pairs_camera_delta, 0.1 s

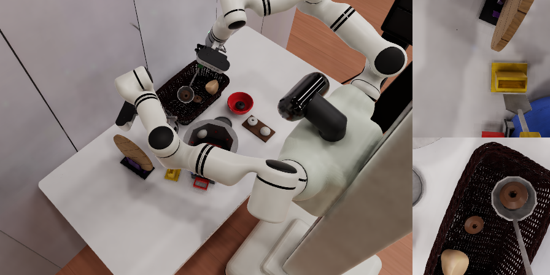R -8 -273 1231, -25 17 95, -90 -42 -16, 18. L -104 35 1158, 23 56 80, 24 -83 51, 19. Camera 1202, 0 -53 -85

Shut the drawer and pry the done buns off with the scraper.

R: position x=-25 y=-16 z=+42 rotation rx=+7.7 ry=-3.3 rz=-6.1 grip=-18 | L: position x=+0 y=+0 z=+0 grip=-19
